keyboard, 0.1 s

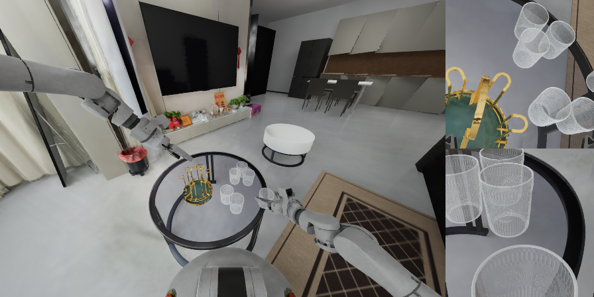R 240 612 461, -22 56 80, 97 0 26, 114. L -190 365 490, 53 82 24, 75 -32 -58, 97. Base. Camera 696, 0 54 84, 100 1 0

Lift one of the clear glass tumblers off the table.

R> w1 x40 L> d6 w1 k1 q1 l3
